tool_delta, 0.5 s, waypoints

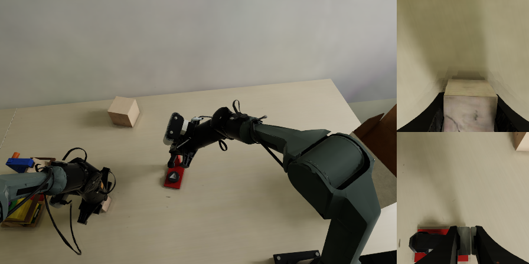R -72 599 353, -64 76 13, 19 -2 98, 17. L -303 697 221, -18 98 3, 20 0 98, 40. Camera 723, 0 82 57, 100 0 0

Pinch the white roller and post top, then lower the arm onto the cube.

R499498500502499500494 L500501498500500500486
